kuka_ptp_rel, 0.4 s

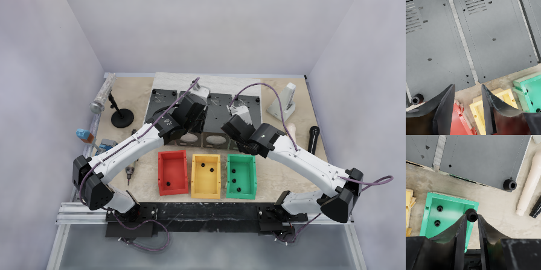R joints 49 75 72 -64 34 24, 231 -152 212, 63 -11 -77, 22 -93 30, 15. L joints -48 86 82 -39 -19 -19, 302 37 247, 70 -30 -65, -37 -93 3, 33. Camera -143 22 970, 47 -1 -88, 0 -100 1

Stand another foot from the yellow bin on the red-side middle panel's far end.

R: PTP_REL {A1 -8.39, A2 5.87, A3 6.70, A4 5.94, A5 -9.51, A6 -15.84}
R: GRIP(11.2)
L: PTP_REL {A1 -12.28, A2 0.90, A3 -4.89, A4 -3.51, A5 -14.97, A6 -15.89}
L: GRIP(32.9)
